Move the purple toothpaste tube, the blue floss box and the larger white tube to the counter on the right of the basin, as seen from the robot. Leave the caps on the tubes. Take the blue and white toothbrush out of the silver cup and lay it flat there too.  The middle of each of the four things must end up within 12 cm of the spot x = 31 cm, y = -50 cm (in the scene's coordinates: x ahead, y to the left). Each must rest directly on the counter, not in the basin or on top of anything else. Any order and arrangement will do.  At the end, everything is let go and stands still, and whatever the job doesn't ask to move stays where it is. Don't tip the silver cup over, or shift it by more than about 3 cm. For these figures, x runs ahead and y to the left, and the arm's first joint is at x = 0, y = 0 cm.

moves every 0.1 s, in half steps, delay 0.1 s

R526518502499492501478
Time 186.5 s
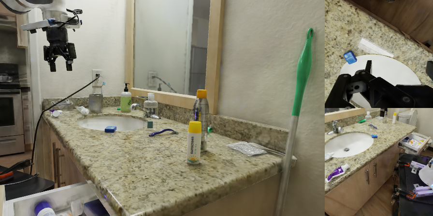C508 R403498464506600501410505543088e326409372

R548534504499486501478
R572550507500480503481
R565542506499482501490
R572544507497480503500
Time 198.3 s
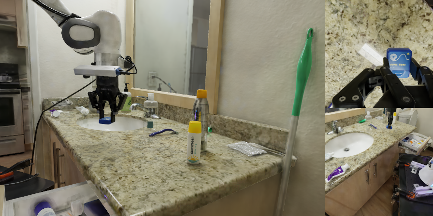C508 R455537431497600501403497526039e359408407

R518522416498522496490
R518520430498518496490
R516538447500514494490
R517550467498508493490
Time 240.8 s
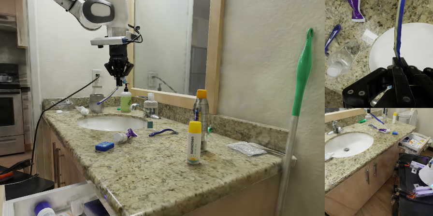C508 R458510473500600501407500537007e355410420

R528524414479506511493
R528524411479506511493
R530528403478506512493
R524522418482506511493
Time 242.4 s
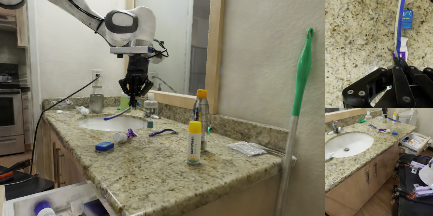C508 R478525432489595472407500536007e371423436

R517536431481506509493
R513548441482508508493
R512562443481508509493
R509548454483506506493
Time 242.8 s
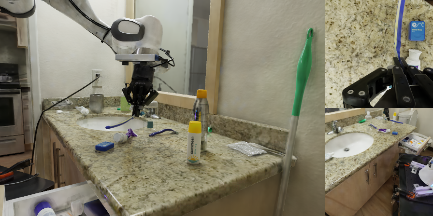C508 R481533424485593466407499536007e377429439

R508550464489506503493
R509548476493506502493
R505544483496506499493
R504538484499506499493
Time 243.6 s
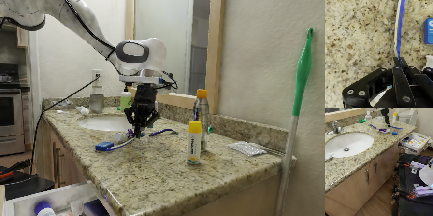C508 R482548421483591461407498536007e383437443

R501506487499508499493
R500504489499506499493
R500506489499506499493
R501510487497506497493
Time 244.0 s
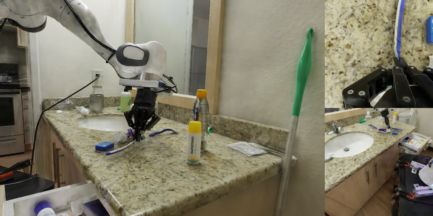C508 R482550421483591461407498536007e384438443

R501506487497508497493
R499500486499508499493
R499494486500508497493
R501490487500508497493
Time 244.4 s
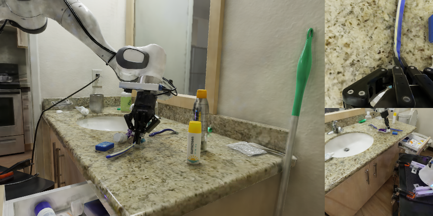C508 R482552421483591461407498536007e385439444

R500490489500508497493
R500490489499508499493
R500490489499508499493
R500490489499508499493
R498490487499508499493
R498490487499508499493
R497490489499508499493
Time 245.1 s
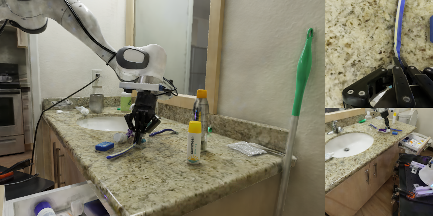C508 R482553421483591461407498536007e385439443

R497490492499506499493
R495490493499506499493
R497490494499506499493
R495490493499506499493
R495490493499506499493
R495490493499506499493
R495490493499506499493
R495490493499506499493
R495490493499506499493
R497490494
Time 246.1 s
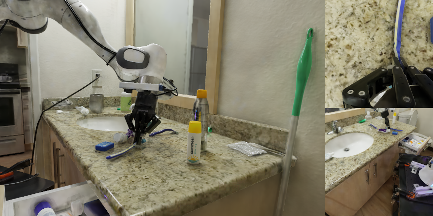C508 R482553420483591462407498537007e385439443

R496490496
R494490497
R494490497
R494490497
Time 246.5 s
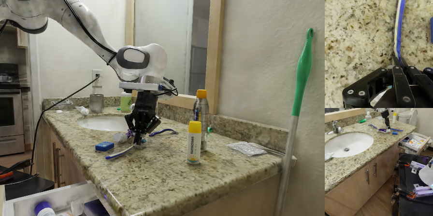C508 R483552420483591462408499538007e385439443

R494490497500500500540
R494490497500500500540
R494490497500500500540
R493492499499500501535
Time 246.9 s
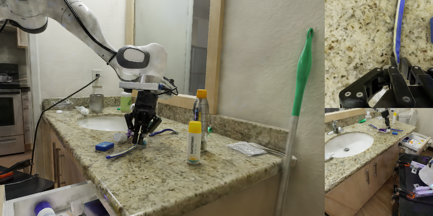C508 R483552420483591462408499539022e385439443

R491454498499500501527
R490416496499500501518
R487382493499500501510
R483362495
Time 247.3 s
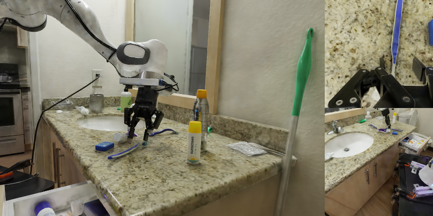C508 R483545418483591461408500538053e383436441

R476356494
R471360493
R474404495
R479448499
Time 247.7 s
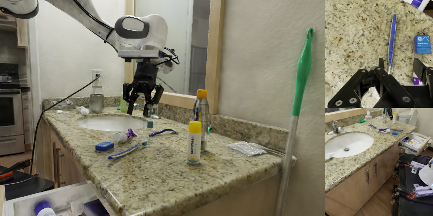C508 R482526417484591462408500539053e379428436

R483482504
R485502502
R487506502494500503500
R487506502494500503500
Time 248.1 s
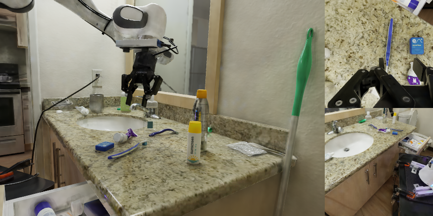C508 R481521417484592464408499539053e377425434

R489504500
R490504502
R490504502
R490504502
R490504502
R490504502
R493504502
R496504499
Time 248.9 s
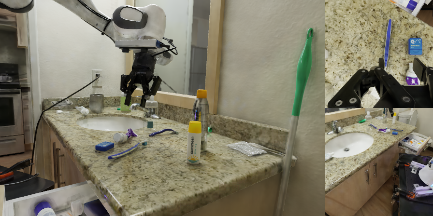C508 R480521417483591462408498539053e376425434

hold
R501502496
R503500494
R503500494
R501500496
R501500496
R501500496
R501500496
R501500496
R485504522504496498500
R469506548511490500500
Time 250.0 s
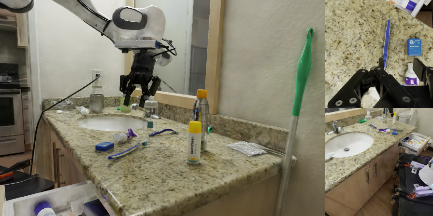C508 R479522417482591462408498539053e375425434

R455510573517486499500
R459506568518486498500
R455504573524486498500
R452504576527484498500
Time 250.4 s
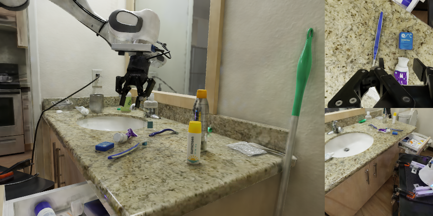C508 R474523425483591463406496534053e372423435

R447506584530484497500
R455506573527486498500
R452506576528484499500
R451506580528484499500
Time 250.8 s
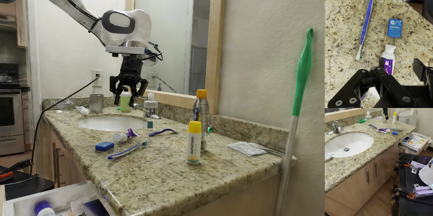C508 R468524435485594469404494527053e367419432

R446506589531482499500
R454504577528484499500
R452504581530484500500
R450504584531484499500
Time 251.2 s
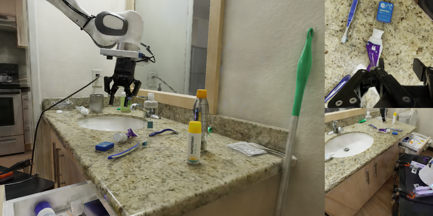C508 R461526446486596477402491519053e363415428

R446504591534482499500
R455502575528484499500
R452500578530484500500
R452500581530482500500
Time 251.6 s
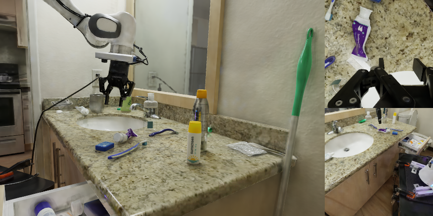C508 R454527456487598484401489512053e360413425

R447502590533480500500
R458500575528484499500
R455500578528484499500
R454498580530482500500
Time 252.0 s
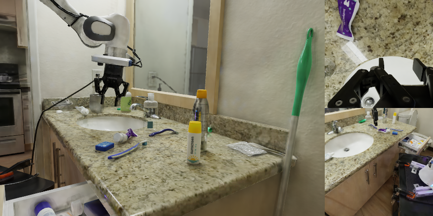C508 R448528466487599492401488504053e358411423

R448500588531480499500
R458498572528484499500
R455498575528484499500
R455496578528484499500
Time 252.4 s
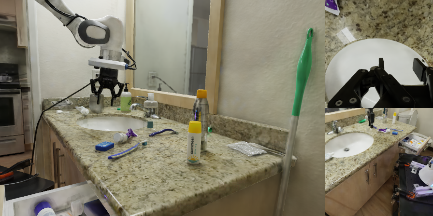C508 R440530477487599501401487495053e356411422

R450496587531482499500
R459494571525484499500
R458496572525484499500
R456496577527484498500
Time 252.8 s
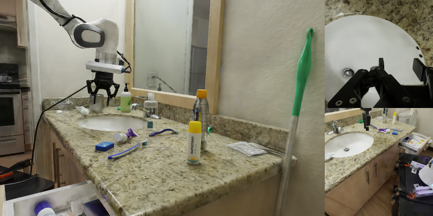C508 R433531488485599508402486487053e355410422

R451496585530482497500
R460496570527486498500
R459496571527484498500
R459496574527484498500
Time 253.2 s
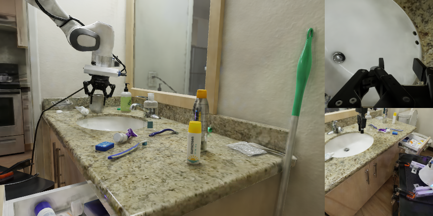C508 R426532498484597516403487479053e354410423

R455496581528482499500
R465496568524486498500
R466498572522486496500
R466502575525486496500
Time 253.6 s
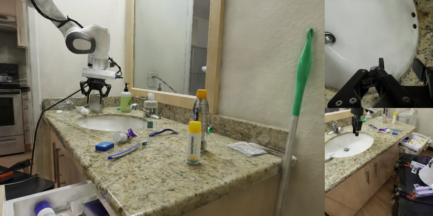C508 R419532507481595524405488471053e353410424

R462506585525484496500
R472508569521486495500
R473510570521486495500
R472508578524486495500
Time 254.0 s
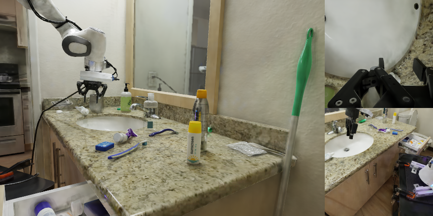C508 R412533517478593531407490464053e352411426

R468508588525484496500
R480506574521486495500
R482506579518490495500
R483506577517492494500
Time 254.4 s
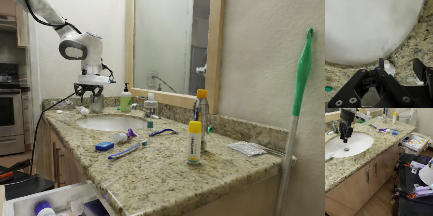C508 R404534528475589538411493456053e351412429

R482506579514494494500
R485506573514494494500
R491506563511496494500
R499504554510498495500
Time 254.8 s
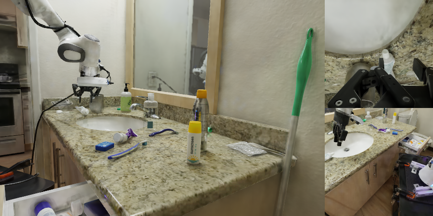C508 R399535535474588540412495453053e351414433

R503504547508498494500
R507502542508500494500
R507502539508500494500
R506500538507500495500
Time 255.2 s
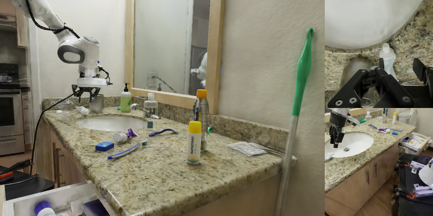C508 R397536539473587541412496452053e351415435

R504500537507502495500
R504500537507502495500
R507500534507502495500
R511500529507504495500
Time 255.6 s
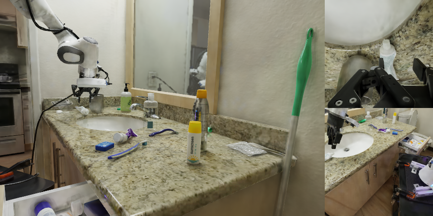C508 R395536542473587541413496451053e350416436

R514500524506504497500
R516500521506504497500
R515498519506504497500
R515498519506504497500
R515498519506504497500
R515498519506504497500
R515498519506504497500
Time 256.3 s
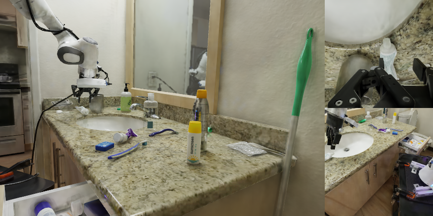C508 R395536543474587541413497451053e350416437

R512498517504502496500
R509500511
R506500505
R504500501
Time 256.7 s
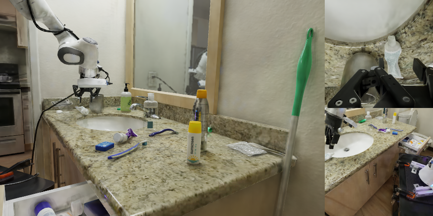C508 R396536545475587543412499452053e350417438

R504498501
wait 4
R493524510
R487546520501498501500
R487546520
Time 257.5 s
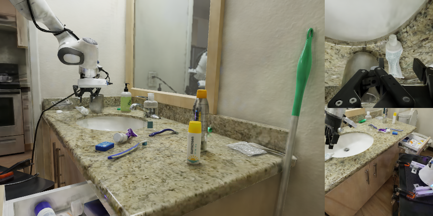C508 R395537546475587543412499452053e351417439

R490552523
R493548526500496500500
R494542524
R497534521
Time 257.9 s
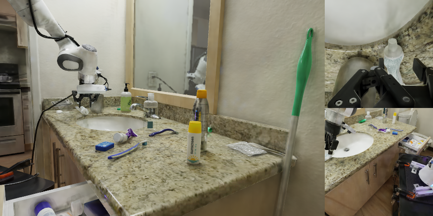C508 R393545549474587543413498451053e351421444

R496528519
R498522517
R498518514
R499516513
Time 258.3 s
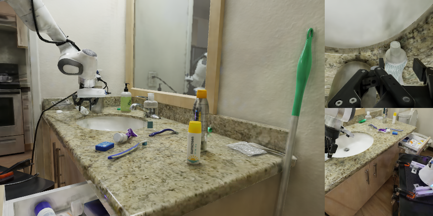C508 R392549551474587542413498451053e352423447

R499514510
R499514510
R499514510
R500510508
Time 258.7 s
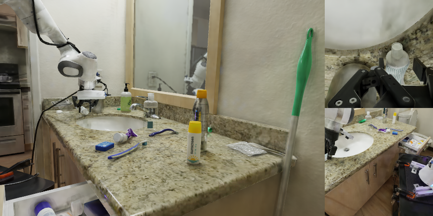C508 R391551553474587542413498451053e352425449

R500506506
R502502504
hold
hold
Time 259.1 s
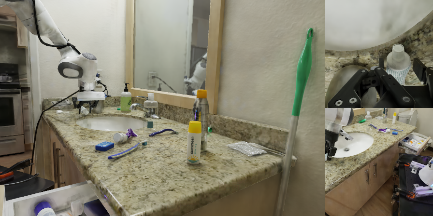C508 R391553554474587542413498451053e352426450

hold
R503498500501500499460
R503498500501500499460
R500498500501500499460
R499498499500500500460
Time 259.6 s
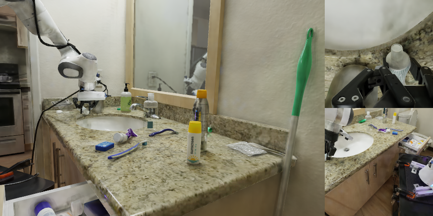C508 R392552554475587543413499451033e352426450

R497500497500498500467
R497500497500498500467
R497500497500498500467
hold
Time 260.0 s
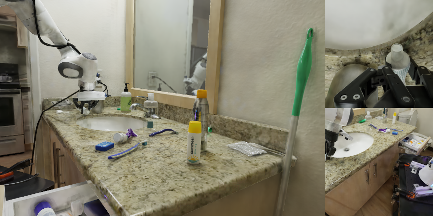C508 R391552554475587543413499451033e352426450

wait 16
R494456480
R487412464
R488374440
R488348421
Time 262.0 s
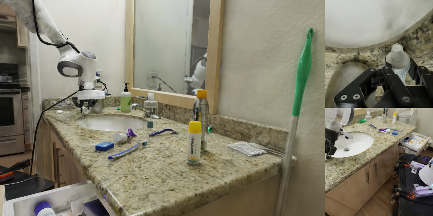C508 R391549552475587542414500449033e352423447

R487376431
R497410421
R508442415
R522460409497504503490
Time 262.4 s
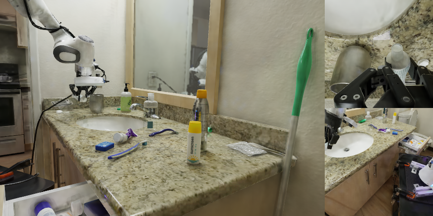C508 R392532542475586544414501449033e350414433

R520470428
R525472428497506503490
R531474425499510501490
R539474416499512501490
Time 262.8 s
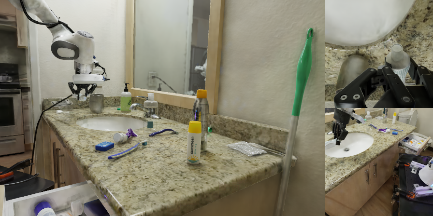C508 R396531532476587543412500452033e349411426

R531476434501512501490
R534476431501514501490
R537476428503514500490
R544478420501518499490
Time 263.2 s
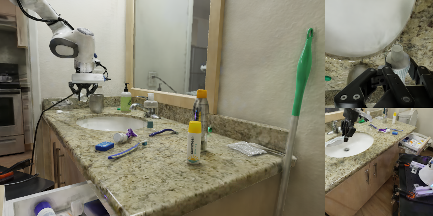C508 R402530521478587544409498458033e349408419

R538480435501514499490
R541480435503516497490
R544480432503516497490
R551480424503520497490
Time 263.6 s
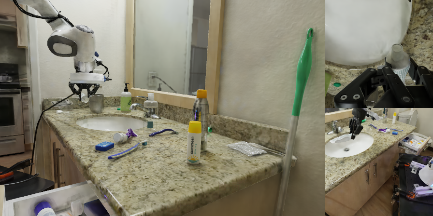C508 R407529512480587545407497464033e349407414

R541480437503516497490
R543480436503516497490
R545480433501516496490
R552480423501518496490
